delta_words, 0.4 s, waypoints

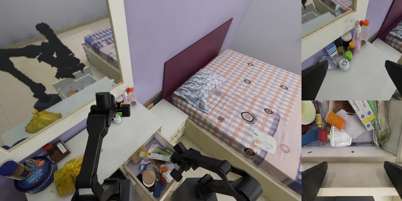R 183 928 235, -9 99 7, 69 1 72, 86. L -197 596 450, -3 64 77, 100 0 4, 86. Camera 885, 0 77 64, 100 0 0

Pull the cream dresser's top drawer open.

R left 14 down 4 away 1 tipaway 1 ccw 2 open 1
